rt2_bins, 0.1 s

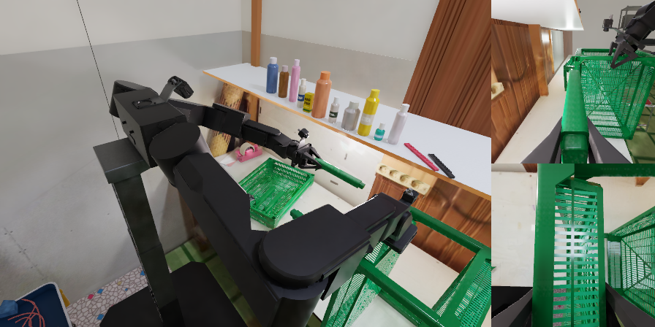R 370 -554 372, 50 2 -86, 3 -100 0, 56. L 476 -247 385, 11 -99 0, -99 -11 -1, 20. Camera -181 -690 900, 49 66 -56, 80 -59 0

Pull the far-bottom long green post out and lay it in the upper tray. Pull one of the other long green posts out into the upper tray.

0 128 126 128 128 128 128 217 128 130 128 128 129 127 255
